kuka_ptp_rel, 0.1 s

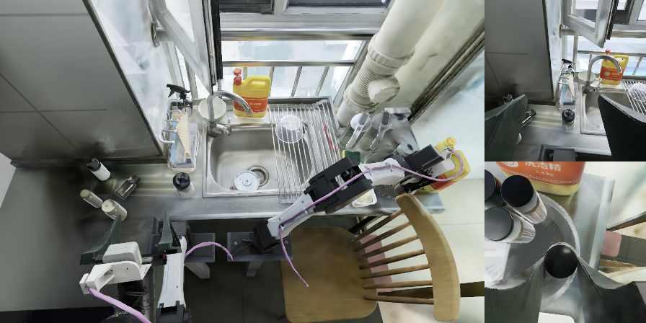R joints -70 121 95 -15 6 5, 179 -670 109, 16 -75 -64, -98 -21 1, 37. L joints 6 19 107 -78 0 0, -38 131 459, 98 11 18, 11 -99 0, 87. Camera -193 -47 962, 48 -3 -88, -3 -100 2

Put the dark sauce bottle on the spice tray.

R: PTP_REL {A1 -0.03, A2 -0.20, A3 -0.39, A4 0.33, A5 0.03, A6 -0.08}
R: GRIP(0.0)
